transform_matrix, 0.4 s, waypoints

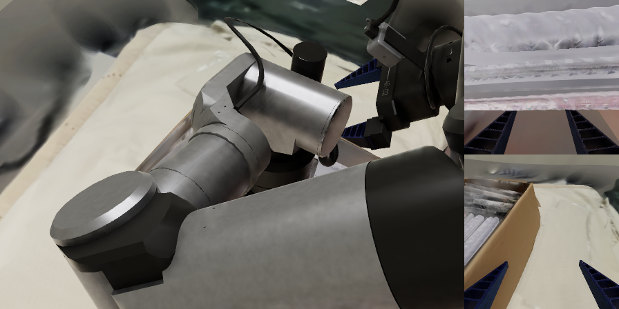R 269 -166 97, 82 25 -52, 30 -95 1, 103. L 247 95 40, 0 8 -100, -100 1 0, 71. Camera 37 483 795, 34 -55 -76, -85 -53 0
right matrix: 0.493 0.298 0.817 0.269 0.160 -0.954 0.252 -0.166 0.855 0.006 -0.518 0.097; gripper: 0.103
left matrix: -0.007 -1.000 0.001 0.247 -0.997 0.007 0.083 0.095 -0.083 0.000 -0.997 0.040; gripper: 0.071

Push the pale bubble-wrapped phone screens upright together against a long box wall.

right matrix: 0.492 0.299 0.818 0.269 0.161 -0.954 0.252 -0.166 0.856 0.007 -0.518 0.097
left matrix: -0.007 -1.000 0.003 0.248 -1.000 0.007 0.005 0.065 -0.005 -0.003 -1.000 0.043; gripper: 0.070
